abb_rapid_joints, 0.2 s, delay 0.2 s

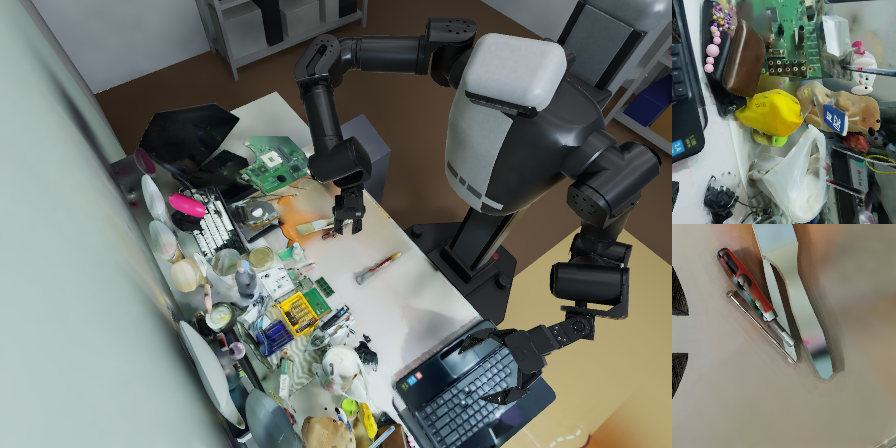R joints -90 -42 106 -109 67 -70 33, 336 -174 67, 1 -1 -100, -85 53 -1, 27. L joints 19 10 29 -153 -13 73 -55, 380 337 194, 78 -22 -58, -27 -96 0, 92. Camera 701 301 1085, -30 -43 -85, -82 57 0
T_ROB_R: MoveAbsJ [-90.0,-42.2,106.2,-108.8,67.4,-69.7,32.8], vmax, fine, tool0;
T_ROB_R: g_MoveTo 26.6;
T_ROB_L: MoveAbsJ [19.2,10.2,28.6,-153.1,-13.0,73.5,-54.7], vmax, fine, tool0;
T_ROB_L: g_MoveTo 92.4;

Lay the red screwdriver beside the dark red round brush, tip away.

T_ROB_R: MoveAbsJ [-89.6,-46.7,107.9,-104.2,52.2,-61.5,44.6], vmax, fine, tool0;
T_ROB_R: g_MoveTo 27.7;
